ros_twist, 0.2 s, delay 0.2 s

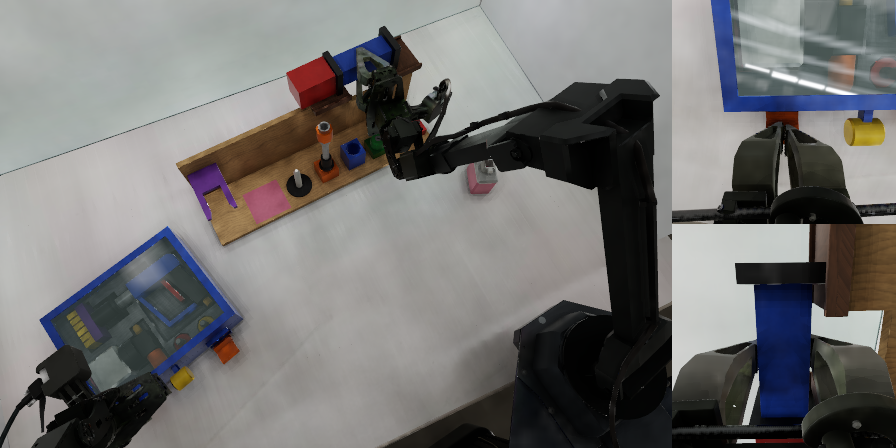R 585 -287 165, 98 -20 1, 1 2 -100, 37. L 278 293 65, 14 3 -99, 16 -99 0, 0. Camera 153 15 763, 31 -17 -94, -51 -86 -1

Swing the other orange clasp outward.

right_twist: {linear: {x: 0.000, y: 0.000, z: 0.000}, angular: {x: 0.00, y: 0.00, z: 0.00}}
right_gripper: {position: 0.000}
left_twist: {linear: {x: -0.013, y: -0.003, z: -0.008}, angular: {x: 0.00, y: 0.00, z: 0.00}}
left_gripper: {position: 0.000}
